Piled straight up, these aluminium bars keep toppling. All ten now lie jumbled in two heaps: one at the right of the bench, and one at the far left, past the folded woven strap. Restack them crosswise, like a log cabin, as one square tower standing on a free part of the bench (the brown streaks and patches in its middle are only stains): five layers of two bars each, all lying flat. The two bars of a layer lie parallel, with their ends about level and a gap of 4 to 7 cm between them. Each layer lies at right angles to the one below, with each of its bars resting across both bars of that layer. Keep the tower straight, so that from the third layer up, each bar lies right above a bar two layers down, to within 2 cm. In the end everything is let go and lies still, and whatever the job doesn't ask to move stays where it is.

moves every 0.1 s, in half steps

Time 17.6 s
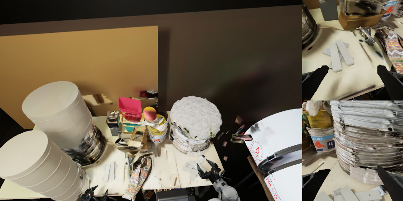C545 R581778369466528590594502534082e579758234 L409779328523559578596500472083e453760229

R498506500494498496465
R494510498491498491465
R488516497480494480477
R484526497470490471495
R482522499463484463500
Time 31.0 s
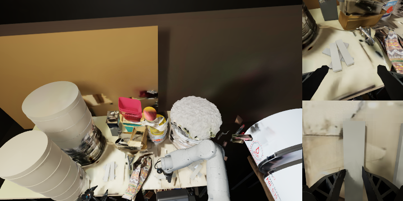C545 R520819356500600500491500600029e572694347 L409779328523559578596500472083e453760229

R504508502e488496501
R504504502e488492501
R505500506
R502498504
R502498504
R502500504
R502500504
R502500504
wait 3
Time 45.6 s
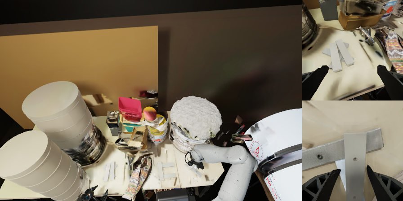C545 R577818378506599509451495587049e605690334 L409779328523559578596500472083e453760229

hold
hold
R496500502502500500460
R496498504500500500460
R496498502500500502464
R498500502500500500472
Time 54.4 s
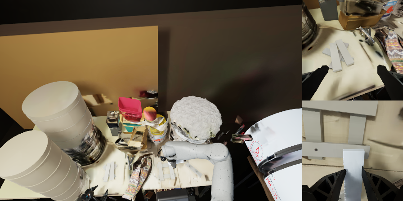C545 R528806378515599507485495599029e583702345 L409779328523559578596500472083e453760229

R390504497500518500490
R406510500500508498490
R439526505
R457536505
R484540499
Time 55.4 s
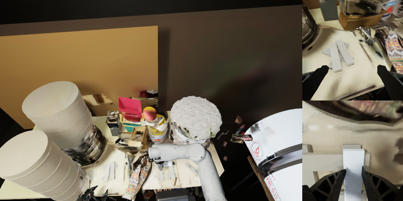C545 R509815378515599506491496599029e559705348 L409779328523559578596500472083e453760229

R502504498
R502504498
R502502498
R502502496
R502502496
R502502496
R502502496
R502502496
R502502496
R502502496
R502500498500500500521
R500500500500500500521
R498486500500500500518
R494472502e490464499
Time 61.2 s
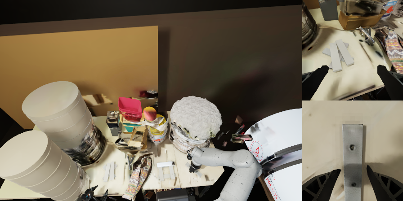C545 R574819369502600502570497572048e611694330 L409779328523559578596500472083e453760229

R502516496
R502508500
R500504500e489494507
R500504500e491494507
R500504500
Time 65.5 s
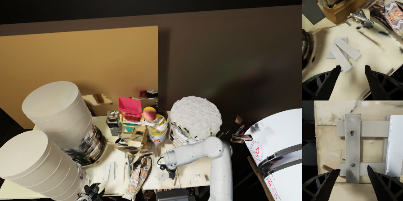C545 R527804358499600500491500600050e578679343 L407784334519571568574535442043e438752226

R625464512 L496518522492550552500e418446499
R646482510 L496518520490552547500e411438503
R646488510 L497522516486556547500
R646492510e597490444 L495520518486556545500
R644492512e593496439 L495516518488558543500
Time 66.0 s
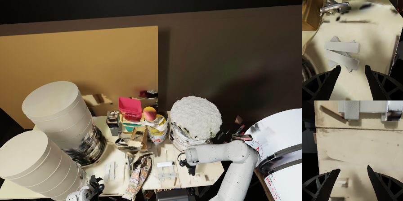C545 R562800361500600500490500600050e599671331 L405789339515584552519550415043e419740230

R628494508 L495516518487560541500
R619492512 L494516520487560539500
R598494510 L494514522487562537500
R580496508 L494514520485564535500
R550496506e526504476 L492514521485564531500
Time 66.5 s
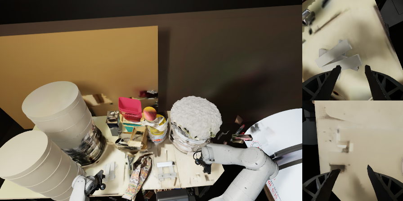C545 R587799363500600499491501600050e610670321 L404793343511593534455535418043e404727243

R532496505e520506482 L492514521486564529500
R512498503 L490514521484564527500
R506498502 L492512521482566525500e456394595
R502500498 L488512525482568523500e466352620
L484516521480570522500
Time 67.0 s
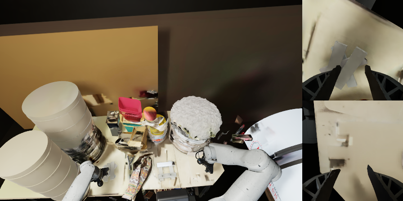C545 R590799364500600500492500600050e613671319 L403796350507598518411514456043e395704265

L487524511476564520500
L487524511479556516500e531398635
L489520513483546511500e535426613
L483514511485538511500
L491512509492524505500
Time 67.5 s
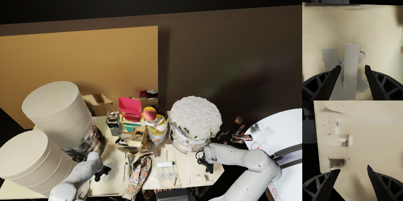C545 R590799364500600500492500600050e613671319 L401801354501600502400501496043e400685291

L496510506494514504500
L498504502496506502500e516484527
Le512484519
hold
hold
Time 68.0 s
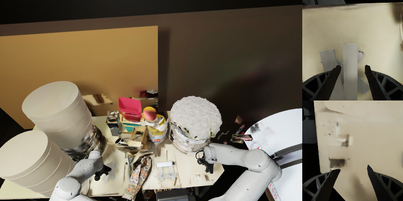C545 R590799364500600500492500600050e613671319 L401802354500600500400500500043e402683295

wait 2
L500510504
L500520506
L500536504
L500546504500498498500
L500544498e515512535
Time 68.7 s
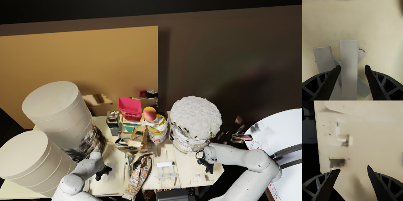C545 R590799364500600500492500600050e613671319 L401808357501600501400501499043e403686300

L500538494e516508531
L498526494
L500518494
L500508498
hold
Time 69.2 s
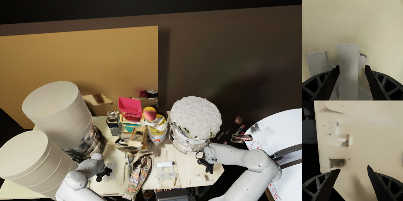C545 R590799364500600500492500600050e613671319 L400813356501600501400501499043e405687304

hold
hold
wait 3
L506500498500500500460
L510500499500500500460
L508500501500500500470
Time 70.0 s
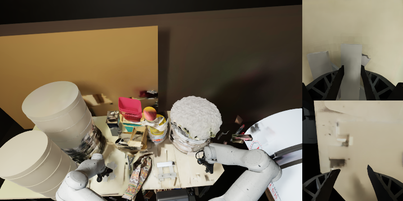C545 R590799364500600500492500600050e613671319 L401813356501600500400501499029e405687304

L504500502500500500472
L502486502500500500472
L500474500500500500472
L522448504
L544432504
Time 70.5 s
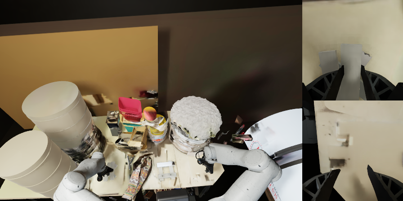C545 R590799364500600500492500600050e613671319 L405807355501600499400501499029e406683302

L589434511e516446495
L617446512e529448514
L634460509502500500490
L638468509
L638476505
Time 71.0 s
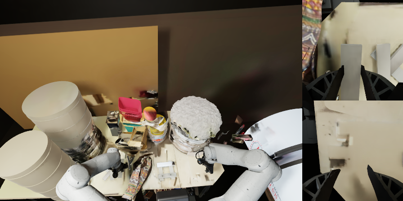C545 R590799364500600500492500600050e613671319 L435796357501600501400501496029e413673307

L638480507500500502490
L640488503
L640492503498502500490e558504557
L640500501498500500490e558516557
L640504501
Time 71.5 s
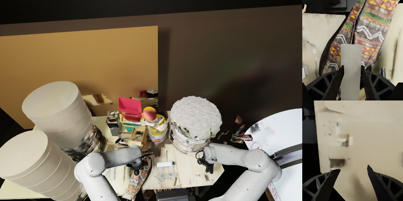C545 R590799364500600500492500600050e613671319 L470793359501600501400501493029e428671321

L642510502
L640512503500500500490
L640518501
L638522501498500500490e594544548
L634528501e597548540
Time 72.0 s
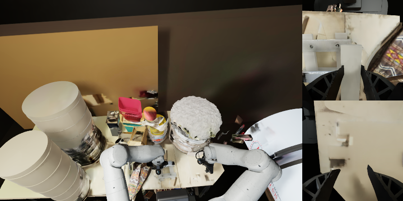C545 R590799364500600500492500600050e613671319 L505797361501600501400501492029e451678334

L628530500500500500490
L610534499
L598538500498500500490
L568546498
L550550496e570530500
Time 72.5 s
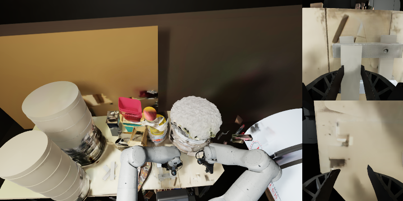C545 R590799364500600500492500600050e613671319 L528806362502600500400502491029e470689338

L522546498e554514496
L504538502
L496526502
L498518498
L498508500e514496497
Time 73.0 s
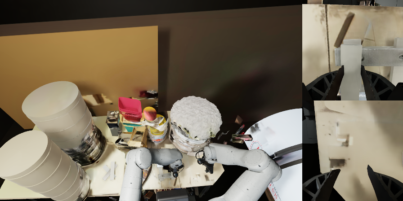C545 R590799364500600500492500600050e613671319 L531813361502600500400502491029e477692338

L498504502e512492497
L496498504
L498498504
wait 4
L498500502502498502520
L498500500502498502520
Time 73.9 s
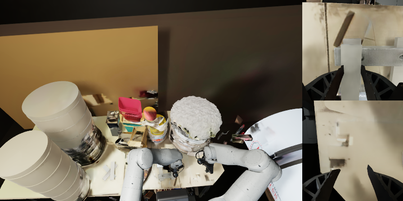C545 R590799364500600500492500600050e613671319 L530813362501600501400501491038e479691338

L498500500500500500517
hold
hold
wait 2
L500488500
L500474498
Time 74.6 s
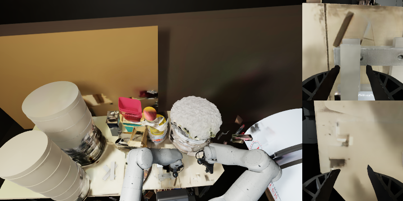C545 R590799364500600500492500600050e613671319 L530813362501600501400501491047e479691338

L480450500
L458434503
L413436511
L385444511e415428481
L365460511502494502500e406440476
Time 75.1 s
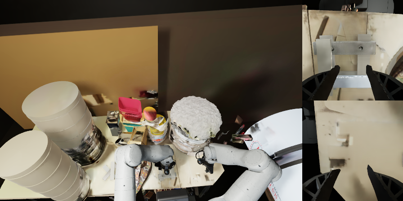C545 R590799364500600500492500600050e613671319 L512799362501600500400501491047e463676335

L363466511502494502500
L361474509
L361478509
L361484507502494500500e395488459
L363488507502494500500e395498455
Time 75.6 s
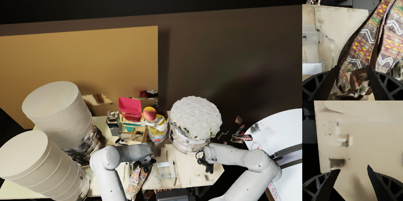C545 R590799364500600500492500600050e613671319 L477794364500600501401500490047e440669326

L363496505500494500500
L363498507500494500500
L361504507500494500500
L361508509502494500500e422526450
L363516507502494500500e426536452
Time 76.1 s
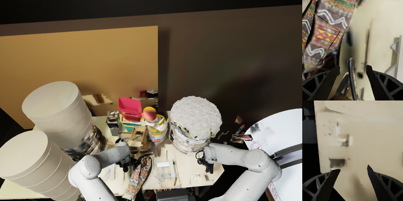C545 R590799364500600500492500600050e613671319 L442795365499600501401499488047e420672315

L367522505500492498500
L379526502500494500500
L391526503
L416524501
L430520500
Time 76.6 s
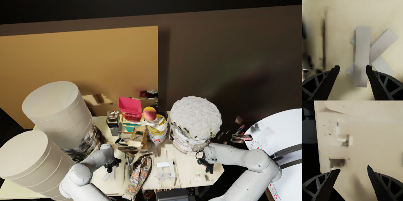C545 R590799364500600500492500600050e613671319 L417800366499600502401499486047e411679309

L456514498
L472510500
L488506499
L496502500
hold
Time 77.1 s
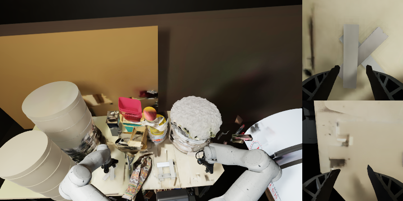C545 R590799364500600500492500600050e613671319 L411801366499600502401499485047e410681308

hold
L500518500
L502534500500504502500
L502548498500506502500
L504554498500506502500
L500542498
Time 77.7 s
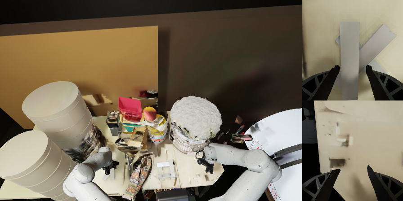C545 R590799364500600500492500600050e613671319 L411809367498600502401498488047e411685311

L502528498
L502512502
L502504500
hold
hold
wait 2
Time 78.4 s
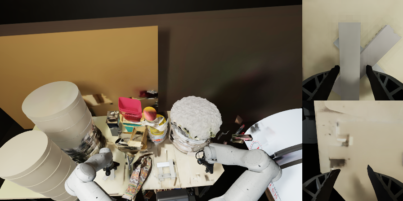C545 R590799364500600500492500600050e613671319 L411813366498600502401498488047e412687313

L502500502502500500460
L502500502502500500460
L500500500500500500465
L498500500500500500472
L498500500500500500472
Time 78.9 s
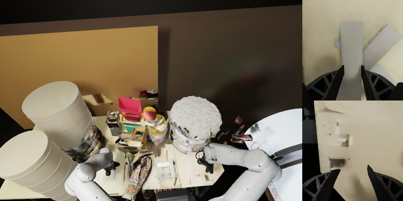C545 R590799364500600500492500600050e613671319 L411813366498600502401498489029e411687313

L498500500500500500472
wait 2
L500486500
L500474500
L520448502
L540428501
L586428505
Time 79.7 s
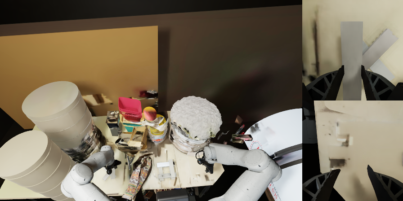C545 R590799364500600500492500600050e613671319 L417803366497600502401498488029e412681311

L614440505500502498490
L636458505
L636466507
L640478501498504498490
L640486501e551494544
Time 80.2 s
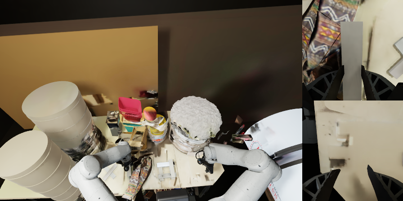C545 R590799364500600500492500600050e613671319 L447794366499600501401500488029e421672316

L641494499e554506549
L643500496496504498490
L643508496496506498490
L641514499
L635526495
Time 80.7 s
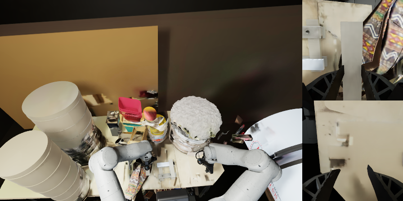C545 R590799364500600500492500600050e613671319 L485794367501600500401501489029e440676329

L629534496
L605546494498504500490e575548538
L589552495e570550530
L557560493
L539560493
